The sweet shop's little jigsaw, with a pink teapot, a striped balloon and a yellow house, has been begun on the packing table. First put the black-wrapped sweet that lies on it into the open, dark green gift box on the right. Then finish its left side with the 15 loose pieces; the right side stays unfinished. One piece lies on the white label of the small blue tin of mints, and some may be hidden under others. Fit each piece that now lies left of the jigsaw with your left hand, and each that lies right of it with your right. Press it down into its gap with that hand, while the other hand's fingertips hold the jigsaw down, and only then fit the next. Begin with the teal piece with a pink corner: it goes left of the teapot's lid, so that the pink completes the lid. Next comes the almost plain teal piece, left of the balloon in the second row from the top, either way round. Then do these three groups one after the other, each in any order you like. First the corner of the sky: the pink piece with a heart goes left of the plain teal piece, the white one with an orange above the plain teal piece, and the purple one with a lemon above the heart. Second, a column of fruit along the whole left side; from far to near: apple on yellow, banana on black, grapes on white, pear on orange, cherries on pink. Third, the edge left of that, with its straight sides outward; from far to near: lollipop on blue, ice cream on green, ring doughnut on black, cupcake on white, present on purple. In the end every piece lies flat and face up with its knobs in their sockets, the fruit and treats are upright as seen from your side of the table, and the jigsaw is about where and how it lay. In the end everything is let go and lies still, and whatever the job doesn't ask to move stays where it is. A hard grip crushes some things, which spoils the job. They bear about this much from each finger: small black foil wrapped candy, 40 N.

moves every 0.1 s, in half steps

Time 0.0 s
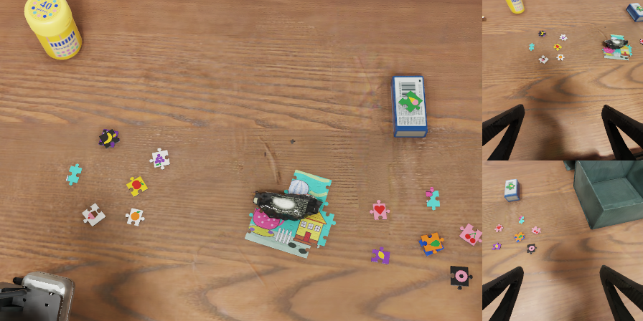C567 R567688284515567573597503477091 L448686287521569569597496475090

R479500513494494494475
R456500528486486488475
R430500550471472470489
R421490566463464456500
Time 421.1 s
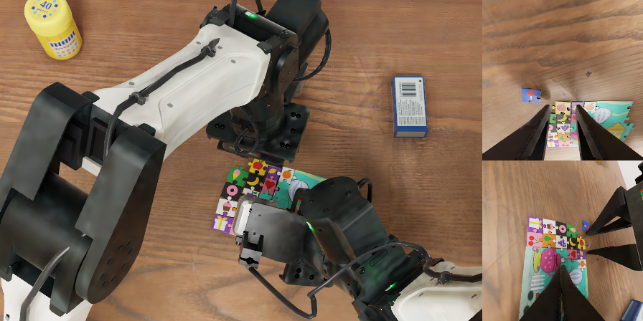C567 R499707322453565559529448580000 L494710340501600501594499466030

R503506495 L499492502
R499504497 L499492502
R499502497 L500492500
L502492501
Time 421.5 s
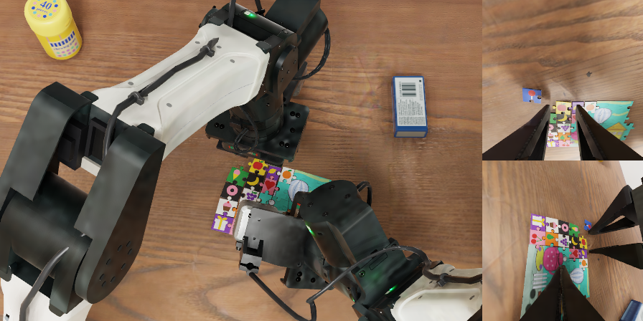C567 R499708321453565559527447580000 L494710340501600501594499466030

L500494500
hold
hold
hold
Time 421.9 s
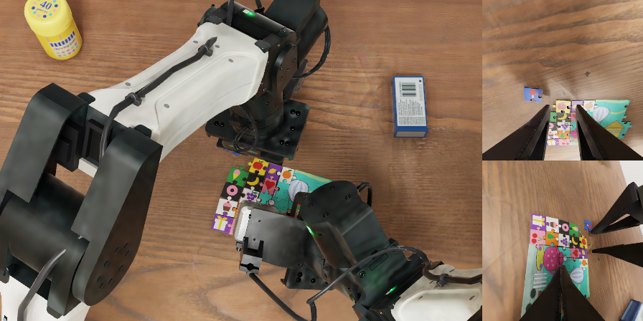C567 R499708321453565559527447580000 L495709340501600502594499466030

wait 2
R500504496497502498500
R499510490495502497500
R500514491495500497500
R504518493495502497500
R506522494493502496500
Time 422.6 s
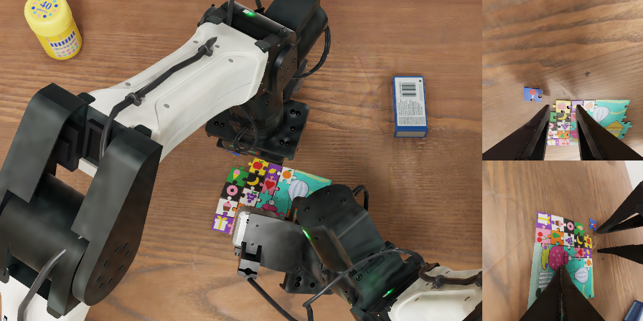C567 R499709320454567558525447581000 L495709340501600502594499466030

R506520494493502496500
R503516495495502497500
R503514495
R504510498
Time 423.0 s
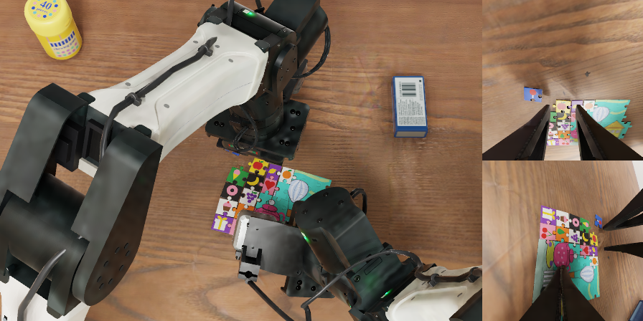C567 R500711319455569557525448582000 L495709340501600502594499466030

R504506498
R504506498
R504508498
R502506497
R504506498
R504506498
R503506499
R502506497
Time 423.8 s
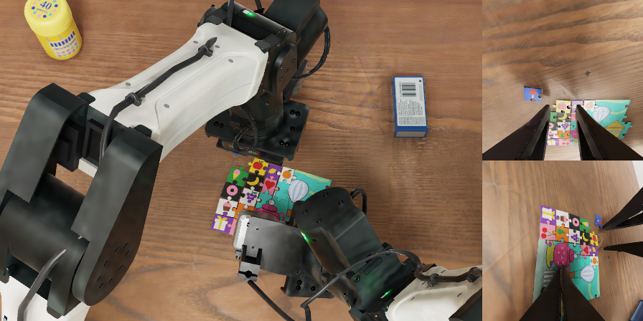C567 R500711319455569557525448582000 L494709340501600501594499466030

R501506498
R501506498
R501506498
R501506498
R507514492496500495500
R512524486492500493500
R516532479489500491500
R521540475487500490500
R524548470485500489500
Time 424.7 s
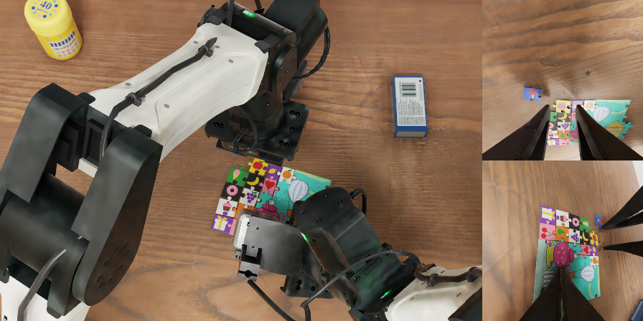C567 R500711319455569557526448582000 L494709340501600501594499466030

R528554463483500486500
R527554465483500486500
R527554465483500486500
R527554465483500486500
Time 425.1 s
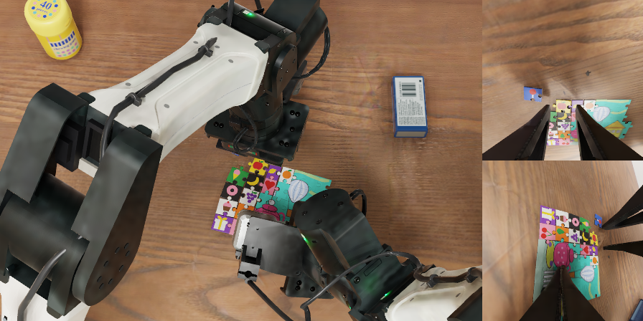C567 R500711319455568558526448582000 L494709340501600501594499466030

R527554465483500486500
R529554466482500487500
R527554465482500487500
R527554465482498487500
R527554465482498487500
R527554465482498487500 L497498505505500503470
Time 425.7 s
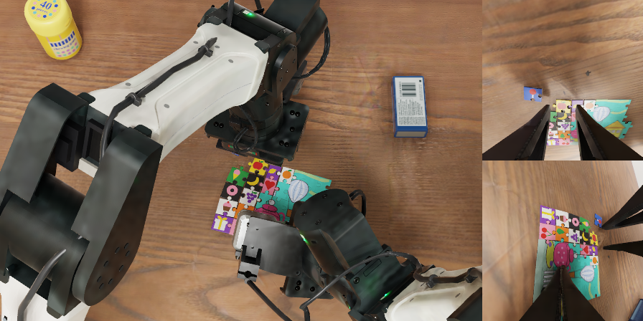C567 R500711319456568558526448581000 L494709340501600501594499466019

R529554466482500487500 L492496509510500503470
R529554466483500486500 L492496507508500502491
R529554466483500486500 L496496511508500502500
R527554465482498487500 L499498511
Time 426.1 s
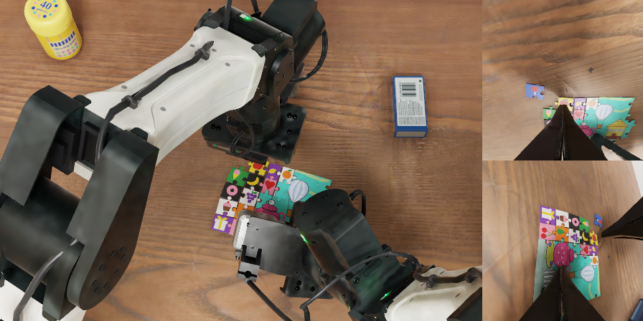C567 R500711319456568558526448581000 L493709339501600502594500466000

R527554465482498487500 L499502511
R527554465482498487500 L498506508503500502500
R529554466482500487500 L497510505
R529554466483500486500 L497514505501500503500
